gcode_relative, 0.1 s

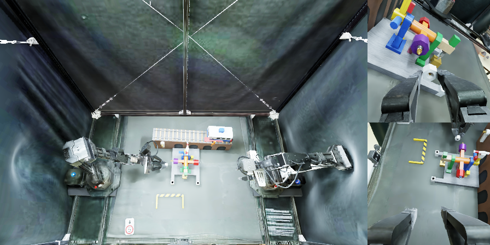R -27 -245 291, -7 61 -79, 99 12 1, 33. L 63 113 96, -4 -96 -28, -83 -12 55, 19. Camera -228 7 1228, 44 0 -90, 0 -100 0

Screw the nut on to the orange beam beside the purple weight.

T1 G91 G1 X0.0 Y0.0 Z0.0 A0.0 B0.0 C0.0 S34.1
T2 G91 G1 X3.2 Y-1.9 Z1.2 A-1.6 B-0.6 C-0.1 S7.2
